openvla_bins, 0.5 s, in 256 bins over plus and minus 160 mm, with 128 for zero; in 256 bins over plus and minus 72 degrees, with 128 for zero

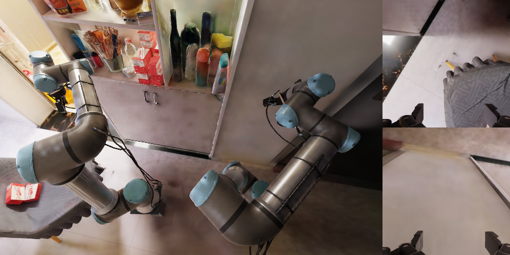R 415 -113 833, -1 7 100, -100 -4 0, 87. L -711 -104 935, -21 65 73, 39 74 -54, 86. Camera 1056, 1 -56 -83

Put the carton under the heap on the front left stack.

128 128 128 128 128 128 254 61 210 132 119 92 89 250
